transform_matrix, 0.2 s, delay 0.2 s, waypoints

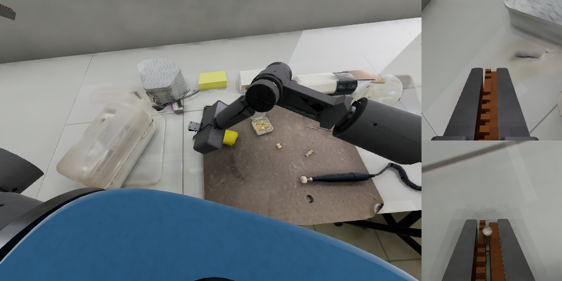R 340 145 33, -1 56 -83, 100 2 -1, 1. L 372 480 365, 65 0 -76, -40 -85 -33, 0. Base. Head 15 66. Camera 147 17 486, 39 15 -91, 24 -97 -6
right matrix: -0.010 1.000 -0.015 0.340 0.829 0.016 0.559 0.145 0.559 -0.007 -0.829 0.033; gripper: 0.001
left matrix: 0.650 -0.400 0.646 0.372 -0.521 -0.854 -0.004 0.480 0.553 -0.334 -0.763 0.365; gripper: 0.000
base: 0.000 0.000 0.000
head: 0.253 1.150

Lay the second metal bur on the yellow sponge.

right matrix: -0.013 1.000 -0.011 0.340 0.829 0.016 0.559 0.145 0.560 -0.002 -0.829 0.033; gripper: 0.022
left matrix: 0.652 -0.401 0.643 0.372 -0.521 -0.853 -0.004 0.480 0.550 -0.333 -0.766 0.365
